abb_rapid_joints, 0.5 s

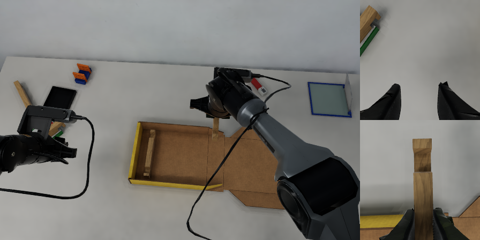R joints 30 115 -89 -12 54 38, 412 -106 101, 28 -2 -96, -4 -100 1, 14. L joints -4 67 -43 -2 45 1, 264 273 160, 42 -3 -91, -9 -100 0, 30. Camera 14 -31 821, 45 3 -89, 6 -100 0
T_ROB_R: MoveAbsJ [30.0,114.9,-89.0,-11.9,54.5,37.9], vmax, fine, tool0;
T_ROB_R: g_MoveTo 13.7;
T_ROB_L: MoveAbsJ [-4.0,66.7,-42.8,-2.4,44.7,1.1], vmax, fine, tool0;
T_ROB_L: g_MoveTo 29.8;

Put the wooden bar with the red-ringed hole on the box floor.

T_ROB_R: MoveAbsJ [39.8,108.9,-85.1,-15.7,57.2,48.6], vmax, fine, tool0;
T_ROB_R: g_MoveTo 0.0;
T_ROB_L: g_MoveTo 30.1;
